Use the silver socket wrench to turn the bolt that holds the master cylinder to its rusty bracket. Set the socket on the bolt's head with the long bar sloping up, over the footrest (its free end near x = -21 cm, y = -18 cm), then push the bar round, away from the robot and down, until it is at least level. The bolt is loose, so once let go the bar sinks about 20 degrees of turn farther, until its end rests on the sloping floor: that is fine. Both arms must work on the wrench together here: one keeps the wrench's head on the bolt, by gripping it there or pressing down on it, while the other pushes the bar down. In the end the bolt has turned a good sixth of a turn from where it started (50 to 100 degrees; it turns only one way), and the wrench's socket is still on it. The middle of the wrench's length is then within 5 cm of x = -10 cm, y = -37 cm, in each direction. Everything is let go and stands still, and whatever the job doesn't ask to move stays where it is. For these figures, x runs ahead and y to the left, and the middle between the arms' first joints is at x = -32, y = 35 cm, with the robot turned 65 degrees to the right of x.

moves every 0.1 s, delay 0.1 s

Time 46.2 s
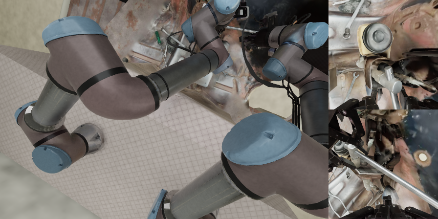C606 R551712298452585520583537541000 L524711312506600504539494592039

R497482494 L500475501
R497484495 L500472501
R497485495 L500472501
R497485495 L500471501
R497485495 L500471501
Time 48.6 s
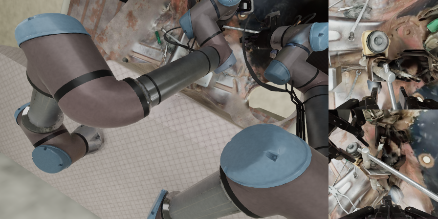C606 R549703295452585520583537541000 L524698313506600504539494592039

hold
hold
hold
hold
hold
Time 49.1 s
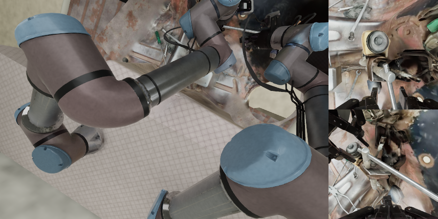C606 R549703295452585520583537541000 L524698313506600504539494592039

hold
hold
hold
hold
hold
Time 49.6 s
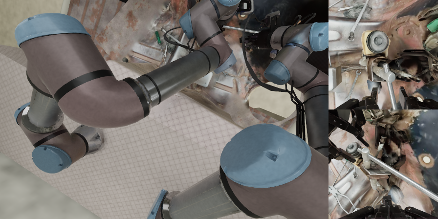C606 R549703295452585520583537541000 L524698313506600504539494592039

done
